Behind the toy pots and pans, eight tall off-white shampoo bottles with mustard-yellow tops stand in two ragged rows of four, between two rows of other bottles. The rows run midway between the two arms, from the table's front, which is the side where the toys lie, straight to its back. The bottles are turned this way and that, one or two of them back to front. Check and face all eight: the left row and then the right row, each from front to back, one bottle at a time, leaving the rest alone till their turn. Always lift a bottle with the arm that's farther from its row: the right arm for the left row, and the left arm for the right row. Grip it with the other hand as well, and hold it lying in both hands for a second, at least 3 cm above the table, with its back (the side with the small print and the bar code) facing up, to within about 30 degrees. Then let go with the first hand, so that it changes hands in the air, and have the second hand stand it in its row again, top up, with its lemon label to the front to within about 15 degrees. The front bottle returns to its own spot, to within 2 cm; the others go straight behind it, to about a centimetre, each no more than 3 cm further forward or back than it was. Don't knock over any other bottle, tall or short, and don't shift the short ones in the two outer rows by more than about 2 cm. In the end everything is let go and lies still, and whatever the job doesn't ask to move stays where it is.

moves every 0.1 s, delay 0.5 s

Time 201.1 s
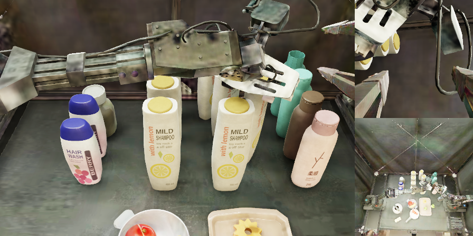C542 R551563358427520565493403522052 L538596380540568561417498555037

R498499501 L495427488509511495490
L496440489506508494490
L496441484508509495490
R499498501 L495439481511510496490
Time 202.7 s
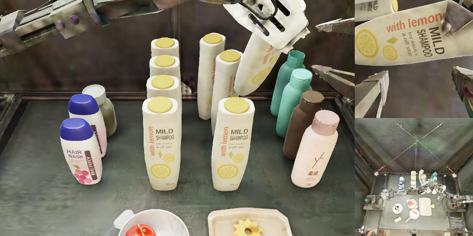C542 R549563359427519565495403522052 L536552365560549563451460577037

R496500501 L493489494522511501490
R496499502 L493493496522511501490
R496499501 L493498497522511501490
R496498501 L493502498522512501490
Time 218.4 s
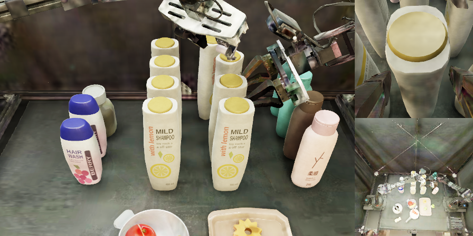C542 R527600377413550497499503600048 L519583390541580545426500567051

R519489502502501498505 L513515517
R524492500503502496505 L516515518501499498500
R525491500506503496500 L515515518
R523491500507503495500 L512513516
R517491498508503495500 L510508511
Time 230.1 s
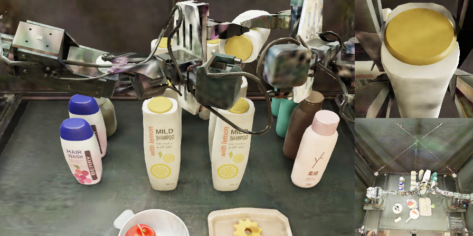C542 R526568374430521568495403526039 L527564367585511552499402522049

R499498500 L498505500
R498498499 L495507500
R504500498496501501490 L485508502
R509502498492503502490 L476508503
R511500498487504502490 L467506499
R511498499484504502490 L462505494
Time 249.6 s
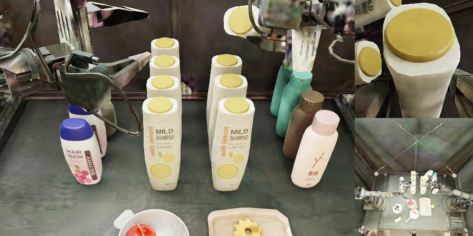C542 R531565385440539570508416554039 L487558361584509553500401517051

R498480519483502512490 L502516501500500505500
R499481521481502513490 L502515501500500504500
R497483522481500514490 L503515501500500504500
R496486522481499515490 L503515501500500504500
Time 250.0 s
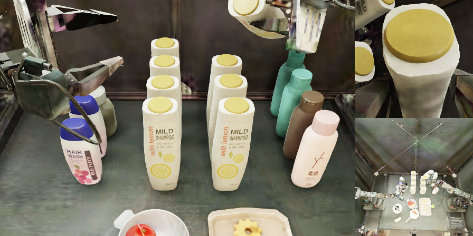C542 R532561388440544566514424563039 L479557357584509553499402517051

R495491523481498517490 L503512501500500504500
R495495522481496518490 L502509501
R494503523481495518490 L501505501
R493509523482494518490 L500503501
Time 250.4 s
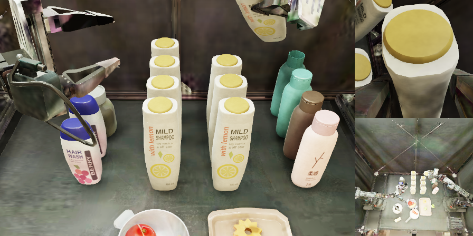C542 R533557395436552557521441578039 L479558357584509553500401517051

R490517520482494518490
R487522515482494517490
R489516509487496513490
R489521506489497510490
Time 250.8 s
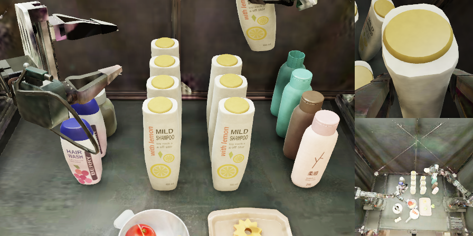C542 R533559402428553544524460589039 L480561357584512552503402518051

R487527503489497509490
R486533502487496508490
R488535504489497506490
R491535507492497505490
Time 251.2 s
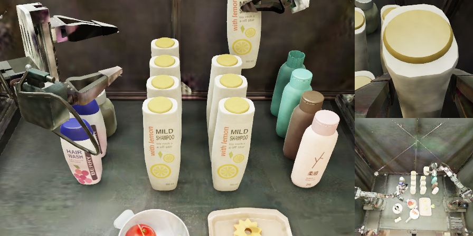C542 R531567409417548527521483596039 L479561357584512553504402517051

R492534508494497504490
R494524506495498504490
R497520503496500503490
R498517502498502503490
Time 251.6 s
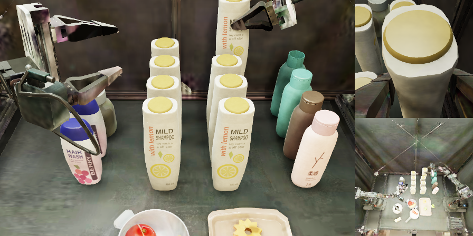C542 R526580410412545515515497599039 L479561357584512553504402517051

R499516501498502503490
R498512501498502503490
R499509501498502503490
R499506501499502503490
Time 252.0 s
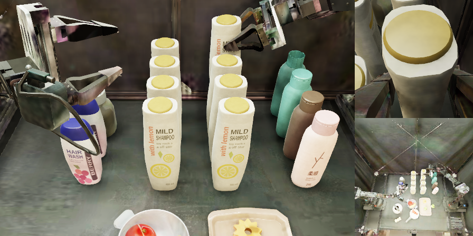C542 R525591412411545509510501599039 L479561357584512553504402517051

R499505501499503503490
R499504501499503502490
R499504501499502502490
R499505500498502502490
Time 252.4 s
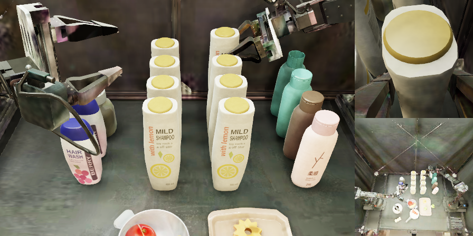C542 R524598412411545508510502599039 L479561357584512553504402517051

R498502500499502503490
R498499500499502503490
R498497500499502503490
R499496500498502502490
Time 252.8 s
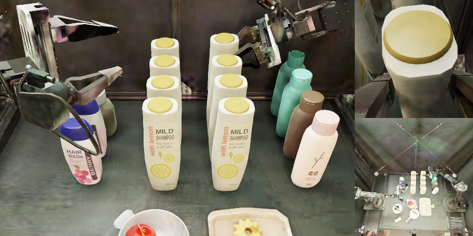C542 R525601412411545509511502599039 L479561357584512553504402517051

R499496500499502502490
R499496500
R499495500
R499496499
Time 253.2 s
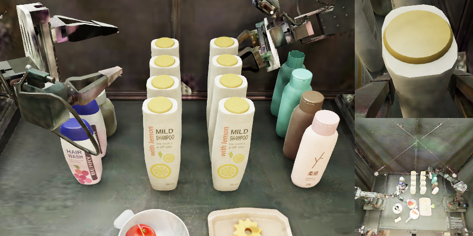C542 R525602412411544509511502599039 L479561357584512553504402517051

R499497499
R499497499
R499496499
R499497499
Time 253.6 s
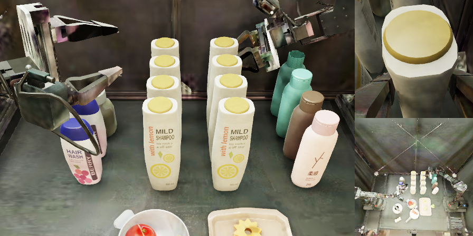C542 R524602412411544509512503599039 L479561357584512553504402517051

R499497499
R500497500
hold
hold
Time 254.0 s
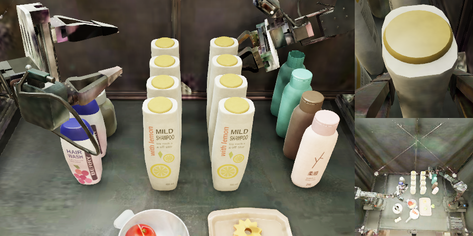C542 R524602412410543510513503599039 L479561357584512553504402517051

hold
hold
R500503500
R500506500
R500507499
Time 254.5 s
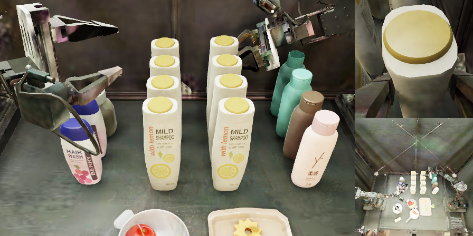C542 R524602412410543510513503599039 L479561357584512553504402517051

R500505500
R500505500
R500504501
R499503500499500500514
R500502501499500500509
R503501501499500500507
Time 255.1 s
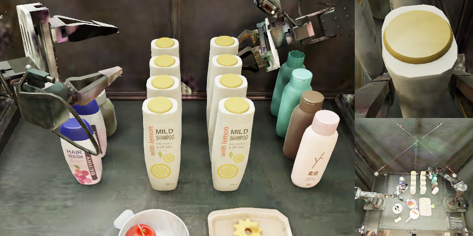C542 R525602412410543510512502599039 L479561357584512553504402517051

R506502500
R511497500
R517496501
R523491501
R526487500
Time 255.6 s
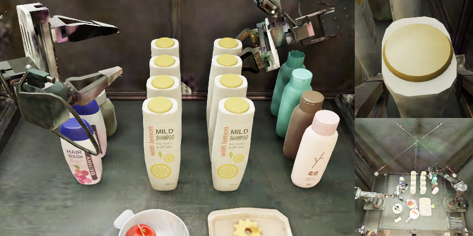C542 R524602412410542510512503599048 L479561357584513553504402517051

R528481499498501498505
R530478498498501498505
R532474498
R533471499
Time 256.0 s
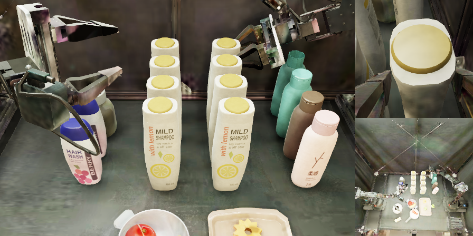C542 R527598411409541509511502599048 L479561357584513553504402517051

R523482501
R512494504
R504503504
R502504504
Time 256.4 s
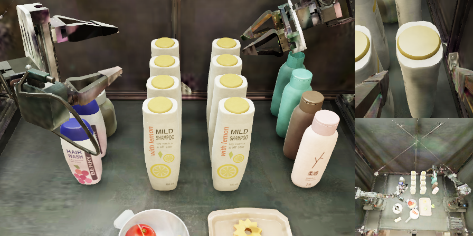C542 R537588410410542509512503599052 L479561357584513553504402517051

R502503504
R502503504
R502503504
R502504504
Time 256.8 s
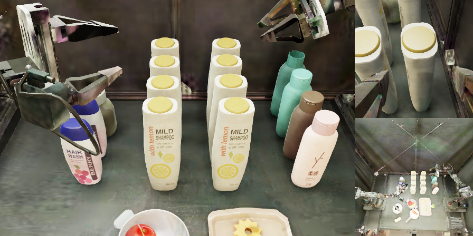C542 R542583409410542509512503599052 L479561357584513553504402517051

R501504503
R501504502
R500502501
hold
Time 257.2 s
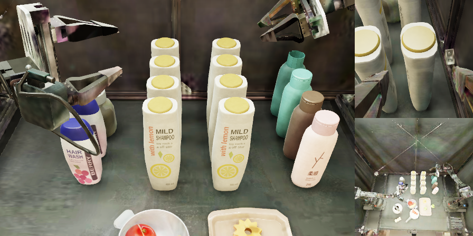C542 R542582410410542509512502599052 L479561357584513553504402517051

hold
hold
hold
hold
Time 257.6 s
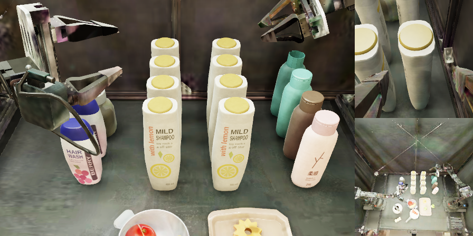C542 R542583410410543510512503599052 L479561357584513553504402517051

hold
hold
hold
hold
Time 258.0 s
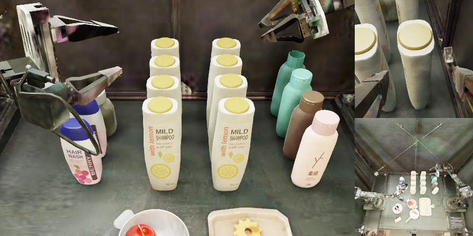C542 R542583410410543510512503599052 L479561357584513553504402517051

hold
hold
hold
hold
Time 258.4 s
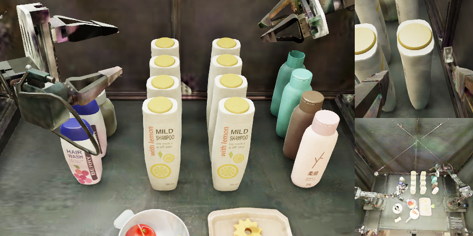C542 R542583410410543510512503599052 L479561357584513553504402517051

hold
hold
hold
hold
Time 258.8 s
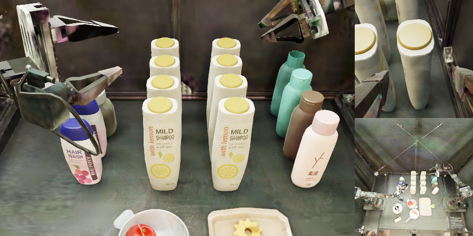C542 R542583410410543510512503599052 L479561357584513553504402517051

done
